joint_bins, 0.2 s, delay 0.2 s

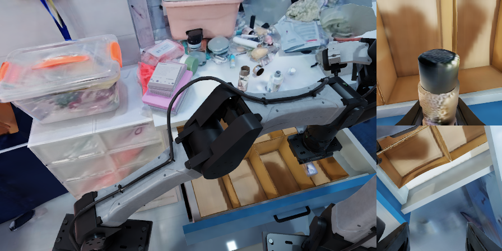R joints -16 98 93 -77 0 -100, 328 -326 181, 13 -5 -99, 98 -11 14, 50. L joints -64 153 140 -70 0 -81, 234 -254 2, 5 -11 -99, 28 -95 12, 26. Camera -89 2 567, 59 9 -80, 10 -99 -5

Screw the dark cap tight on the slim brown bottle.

128 127 127 129 127 129 131 128 126 124 131 128 129 39
